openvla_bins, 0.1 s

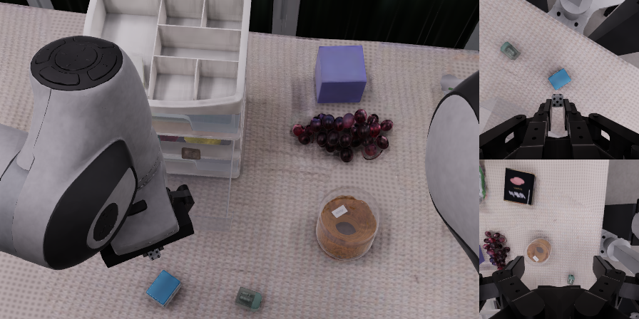R 234 43 557, -1 45 89, -12 89 -44, 85. L -112 101 717, 4 54 84, -92 35 -19, 14. Camera 826, 0 -46 -89

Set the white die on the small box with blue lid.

128 128 128 128 128 128 255 128 138 138 128 128 128 0
